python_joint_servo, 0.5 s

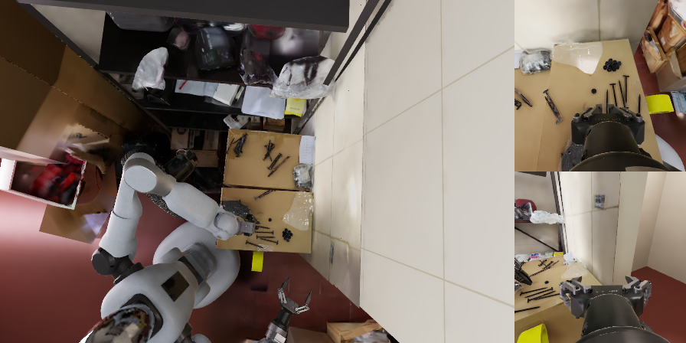R joints -105 58 70 133 41 -33 -23, 420 -342 179, 92 27 -29, 28 -96 0, 102. L joints 131 65 -83 -111 -134 28 -27, 443 -51 89, 30 -35 -89, -75 -66 0, 13. Camera 497 26 1415, 8 9 -99, 75 -66 0
right.servo_j([-1.834, 1.009, 1.219, 2.315, 0.716, -0.571, -0.407])
right.gripper.move(0.102)
left.servo_j([2.291, 1.134, -1.453, -1.945, -2.345, 0.484, -0.467])
left.gripper.move(0.013)

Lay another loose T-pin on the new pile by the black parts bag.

left.servo_j([2.263, 1.173, -1.390, -1.955, -2.324, 0.432, -0.404])
